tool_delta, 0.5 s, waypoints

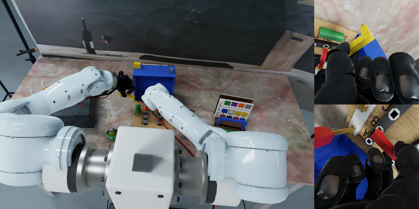R -4 867 685, -1 98 -18, -4 -18 -98, 8, tips -21 -132 200, 0 -150 183, -7 -127 124, 12 -123 117, 18 -112 91. L -119 795 710, 23 96 -12, 45 0 89, 8, tips 1 137 205, 12 143 191, 4 121 123, 13 120 110, 28 119 94. Camera 915, 2 77 64, 100 -3 0

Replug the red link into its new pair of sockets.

R502496514500500500494t500500500i500499500m500500500 L500500500500500500494t500500500i500500500r500500500
